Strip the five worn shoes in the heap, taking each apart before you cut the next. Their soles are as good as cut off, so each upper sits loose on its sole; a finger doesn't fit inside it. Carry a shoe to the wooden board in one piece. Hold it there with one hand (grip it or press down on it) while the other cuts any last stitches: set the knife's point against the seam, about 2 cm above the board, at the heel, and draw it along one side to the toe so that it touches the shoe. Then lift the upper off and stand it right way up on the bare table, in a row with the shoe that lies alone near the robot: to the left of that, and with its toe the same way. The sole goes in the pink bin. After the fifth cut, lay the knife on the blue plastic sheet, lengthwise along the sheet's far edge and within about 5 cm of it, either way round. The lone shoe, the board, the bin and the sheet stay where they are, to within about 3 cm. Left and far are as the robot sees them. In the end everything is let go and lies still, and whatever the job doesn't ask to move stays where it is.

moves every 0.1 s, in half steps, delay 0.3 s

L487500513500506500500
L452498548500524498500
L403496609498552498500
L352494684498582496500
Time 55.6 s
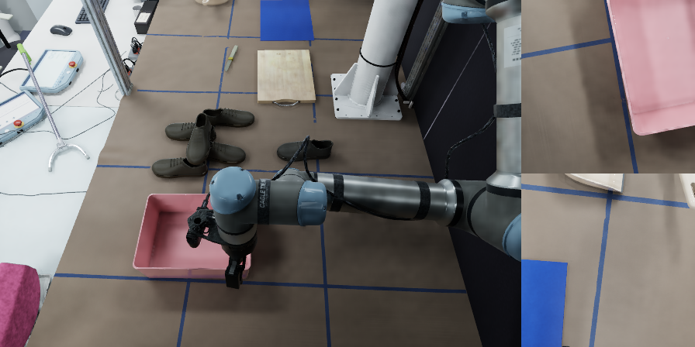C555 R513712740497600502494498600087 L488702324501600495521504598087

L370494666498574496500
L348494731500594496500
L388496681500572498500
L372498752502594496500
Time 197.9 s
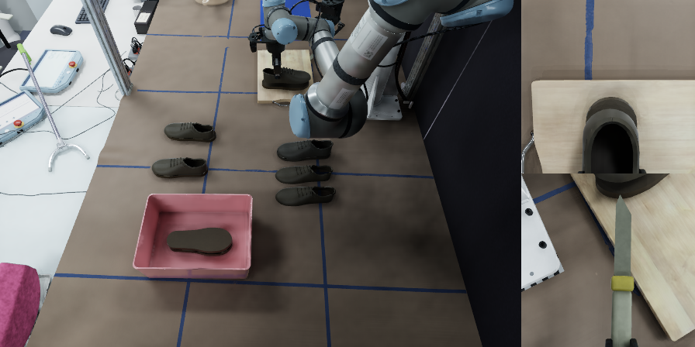C555 R567737592487597478413500550017 L515740540507600500499500600047

L494490505
L494492503
L496494502
hold
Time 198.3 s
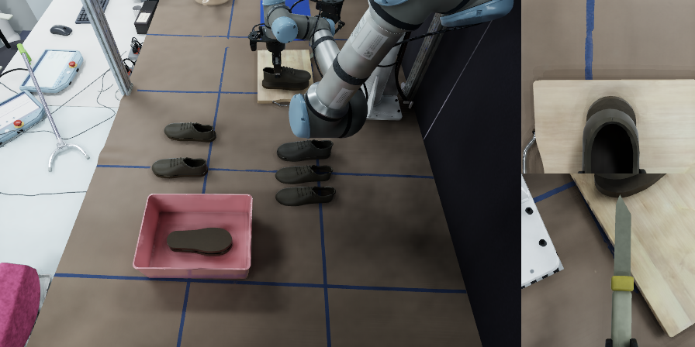C555 R567737592487597478413500550017 L515740540507600500499500600047

hold
hold
hold
hold
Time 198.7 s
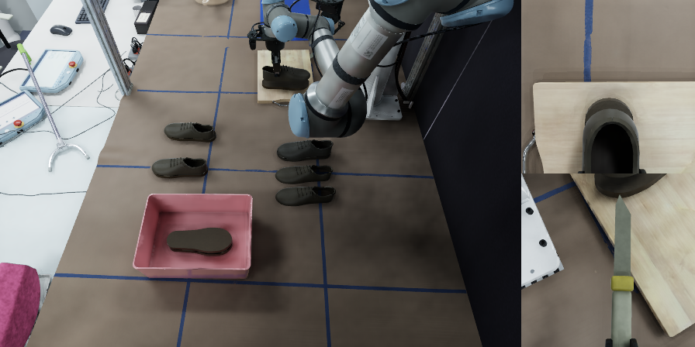C555 R567737592487597478413500550017 L515739541507600500499500600047

L502502496500502500490
L501500488500508500490
L502498474500516500490
L502494456500524502490
L502490436500534502490
L505486417500544502490
L505480399500552502490
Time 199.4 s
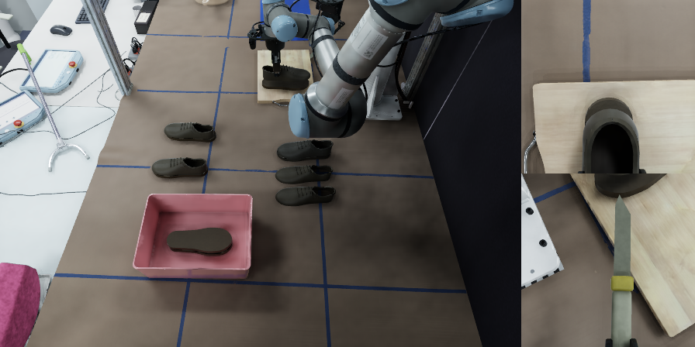C555 R567737592487597478413500550017 L515738539507600500503499600047

L508474385500562502490
L509468373500568502490
L512462362500574502490
L517454354498580502490
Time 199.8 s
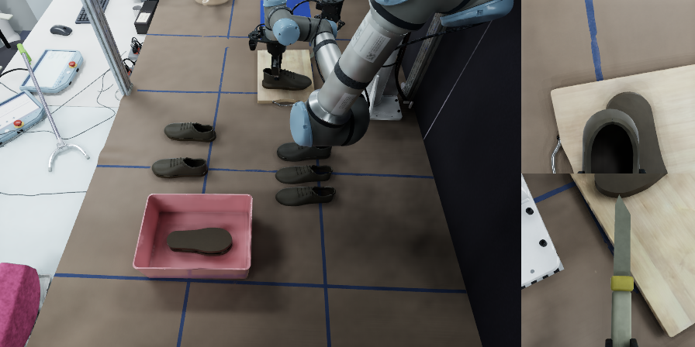C555 R567737592487597478413500550017 L515736530506600500522499598047

L520448346498584502490
L524442341498586502490
L526436339498588502490
L530432341498588502490
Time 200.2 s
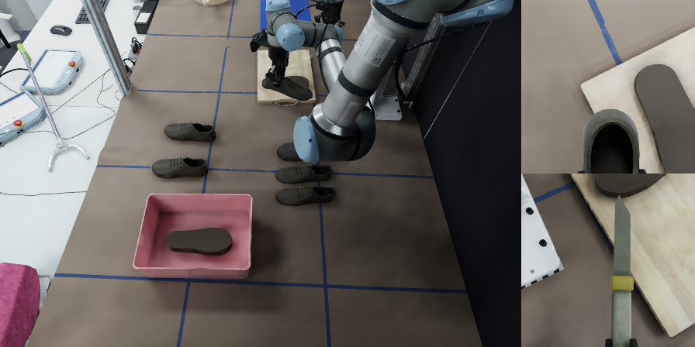C555 R567737592487597478413500550017 L517731513505600498551499586047

L532428342498586500490
L535424348498584500490
L537424354498582500490
L538424362498578500490
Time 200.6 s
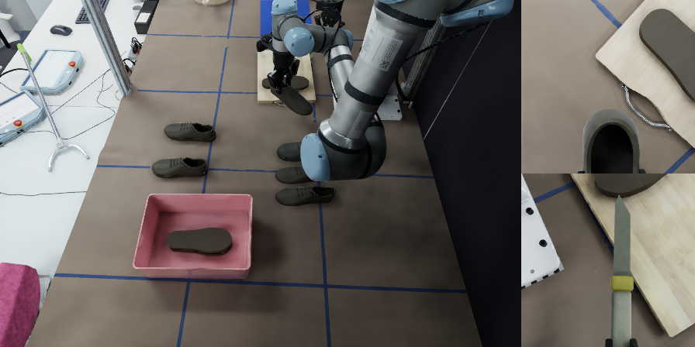C555 R567737592487597478413500550017 L520723495503600496579500562047

L537426372498572500490
L536430384498566498490
L531436399498558498490
L529446415498550498490
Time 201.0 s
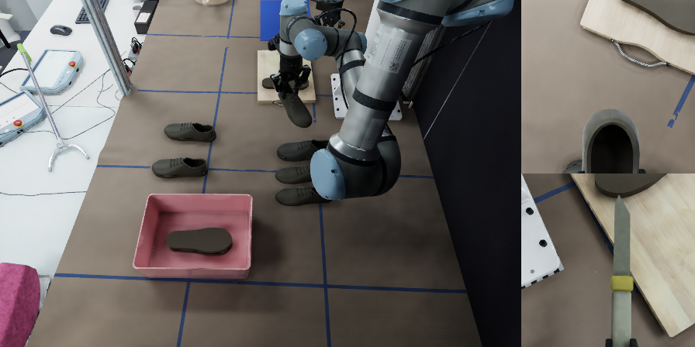C555 R567737592487597478413500550017 L525714478502600495595500532047

L524456432498540498490
L518468450498528500490
L511480469498518500490
L506488481498510500490
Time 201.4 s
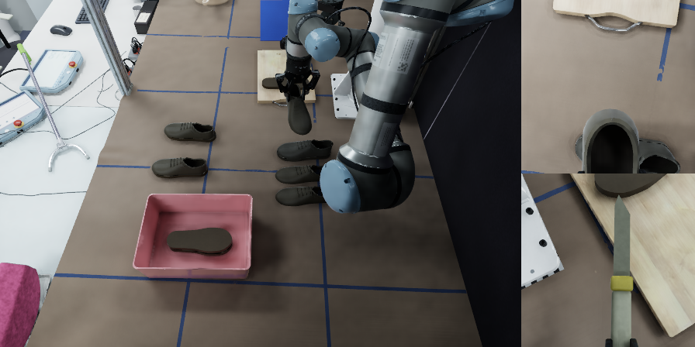C555 R567737592487597478413500550017 L528706466501600494600500509047

L503494488
L501498492
L499500494
L500502496
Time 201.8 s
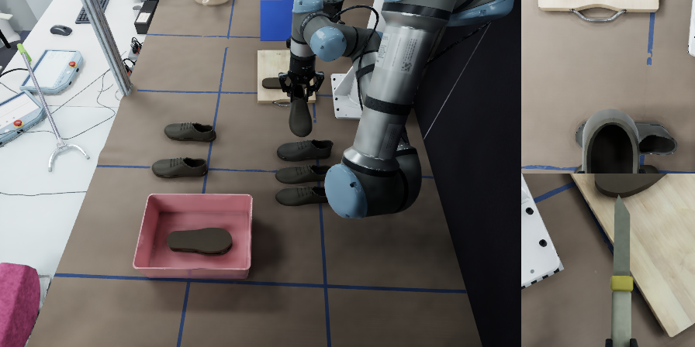C555 R567737592487597478413500550017 L530704463501600493600500501047

hold
hold
hold
L500504498500502500490
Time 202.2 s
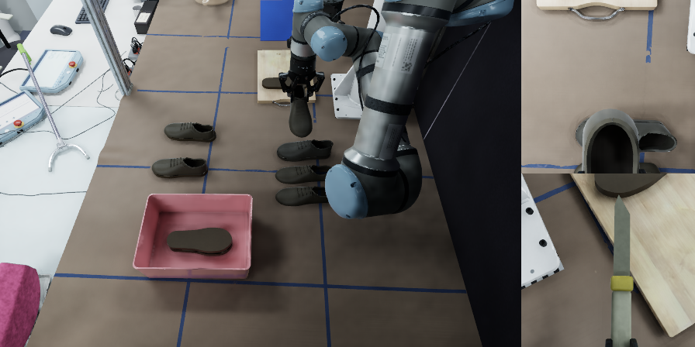C555 R567737592487597478413500550017 L530704462501600493600500501047

L499514492500508500490
L499528484502518500490
L497548472502530500490
L498568458502544498490
L499584440502556498490
L501598422502566498490
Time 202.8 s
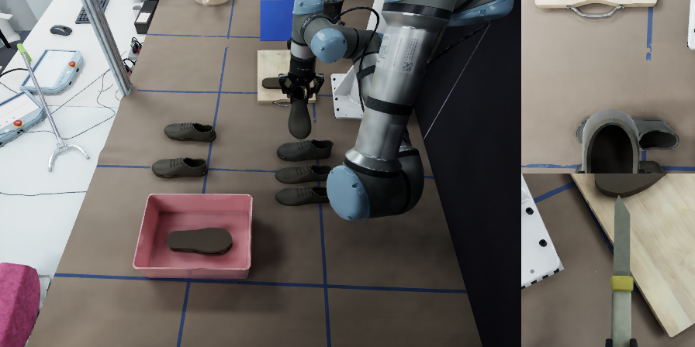C555 R567737592487597478413500550017 L529706461500600493600500497047

L505608403502576500490
L512614384502584500490
L518616366502590500490
L525612349500596500490
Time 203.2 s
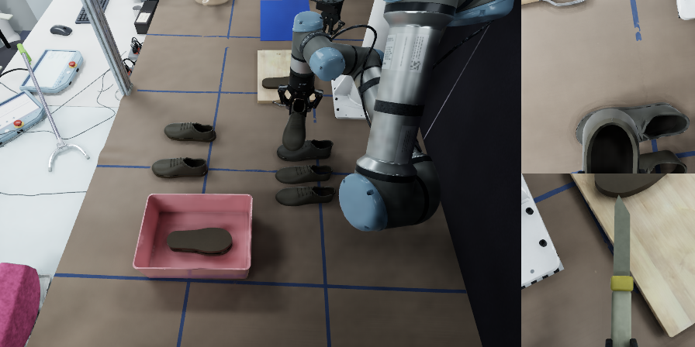C555 R567737592487597478413500550017 L529716453499600494596499473047

L531604333500598500490
L536592320500600500490
L541578312500600500490
L547562307500598500490
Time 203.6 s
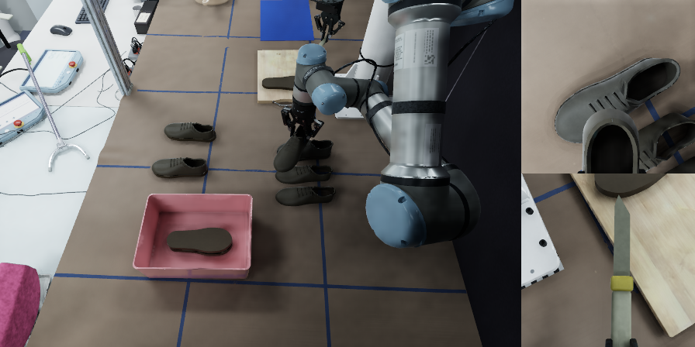C555 R567737592487597478413500550017 L531729437497600495579500439047

L551546309500594500490
L552530315500588502490
L550516325500580502490
L548504341498572502490
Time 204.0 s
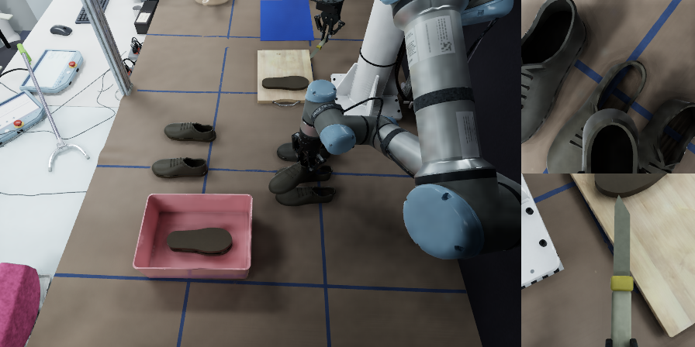C555 R567737592487597478413500550017 L536739415495600497548500412047

L544496362498562502490
L536492388498550502490
L527492417500536500490
L517494446500524500490
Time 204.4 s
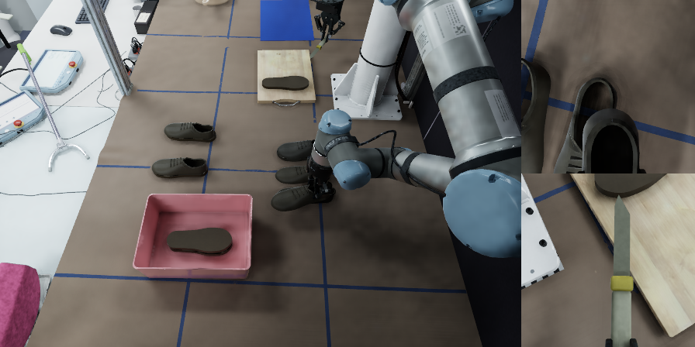C555 R567737592487597478413500550017 L541740394493600499517500401047

L511496469500514500490
L507498483500506500490
L505500491
L504502496
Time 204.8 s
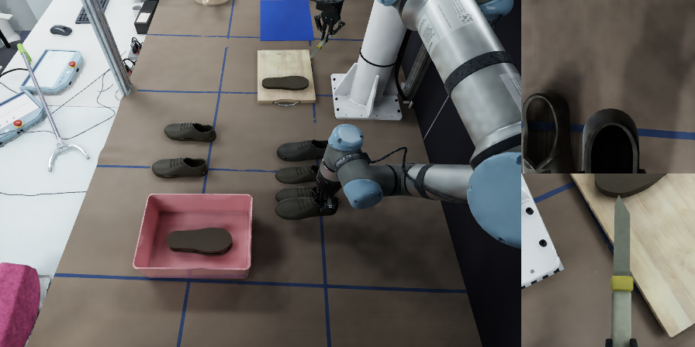C555 R567737592487597478413500550017 L544739385493600500503500400047

hold
hold
hold
hold
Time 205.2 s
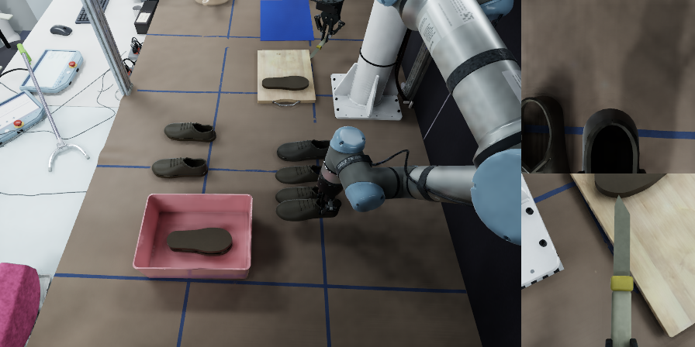C555 R567737592487597478413500550017 L545739384493600500501500400047

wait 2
L498510502
L498522502
L498534502
L498540504
L498544504
L498546504
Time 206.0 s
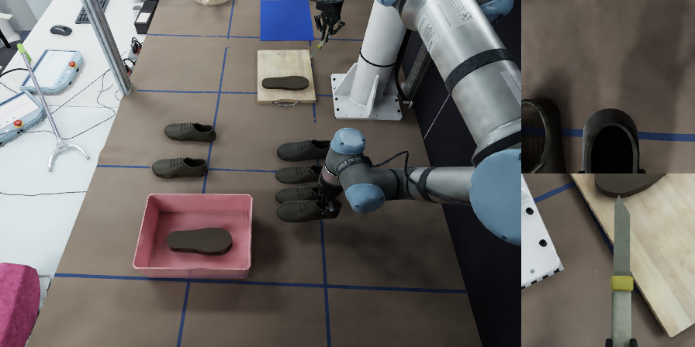C555 R567737592487597478413500550017 L545741384493600499502500400047

L498548504
L498548504
L498550504
L498548504
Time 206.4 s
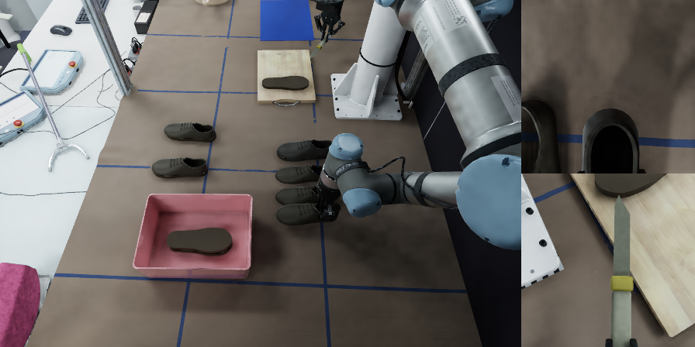C555 R567737592487597478413500550017 L545746384493600499502500400047

L498538504
L500530504
L500526504
L500520504
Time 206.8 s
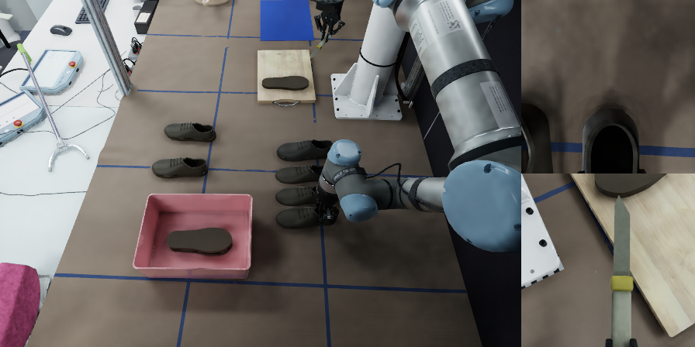C555 R567737592487597478413500550017 L545752384493600499502500400047

L498516504
L498512504
L498508504
L498504504500502500514
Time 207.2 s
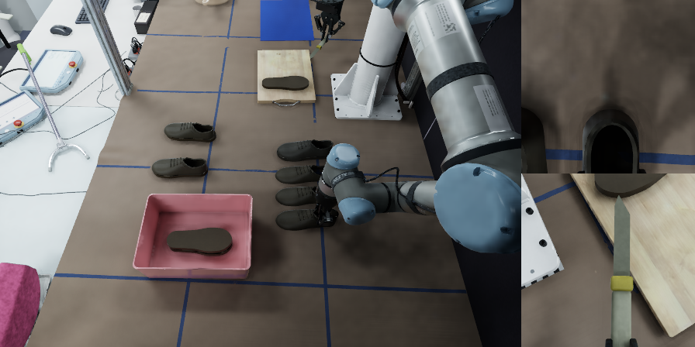C555 R567737592487597478413500550017 L545755384493600499502500400047

L498502504500502500513
L498498504500502500513
L498494504500502500513
L498480504500500500513
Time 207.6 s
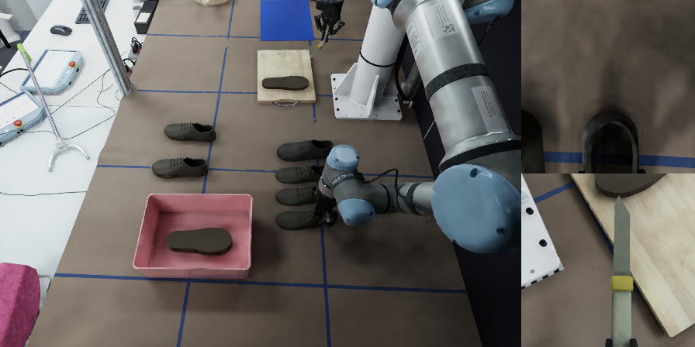C555 R567737592487597478413500550017 L545756384493600499502500400047

L499468506
L498458504
L500454502
L500450502
